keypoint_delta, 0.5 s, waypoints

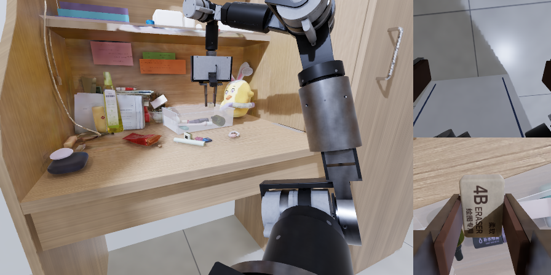R 12 102 748, -3 100 7, -98 -1 -19, 24. L -355 315 -153, -3 100 -5, 28 -4 -96, 74. Base. Head -62 17. Camera 215, 0 31 95, 100 1 0

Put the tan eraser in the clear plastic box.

R450500533482497524499498513 L500500500500500500500500500 B500500502 E501500
